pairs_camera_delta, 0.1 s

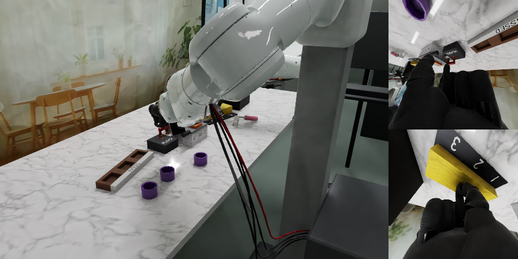R 91 -105 1387, -25 95 16, 65 29 -70, 14, tips 9 -124 196, 6 -151 195, -9 -122 125, 3 -126 100, 12 -121 79. L -59 -12 978, 38 50 78, -82 -22 54, 35, tips -25 117 220, -20 160 201, -22 125 120, -8 126 111, 4 126 102. Camera 496, -1 -92 -39

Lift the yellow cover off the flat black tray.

R: position x=+0 y=-12 z=-6 rotation rx=+0.0 ry=-0.1 rz=-0.1 grip=-14 thumb thumb_x=+0 thumb_y=+0 thumb_z=+0 index index_x=+0 index_y=+0 index_z=+0 | L: position x=+0 y=+0 z=+0 rotation rx=+0.0 ry=+0.0 rz=+0.0 grip=-1 thumb thumb_x=+0 thumb_y=+0 thumb_z=+0
